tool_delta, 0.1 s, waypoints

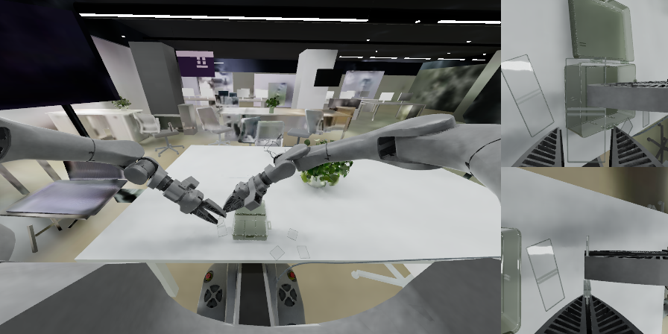R -107 489 455, -71 71 1, -71 -71 -1, 1. L -126 491 411, 70 71 0, 71 -70 -1, 50. Base. Camera 601, 1 50 87, 100 -2 0

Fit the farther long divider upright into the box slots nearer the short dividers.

R501500500499501500499 L499502495502500500501 B499500500
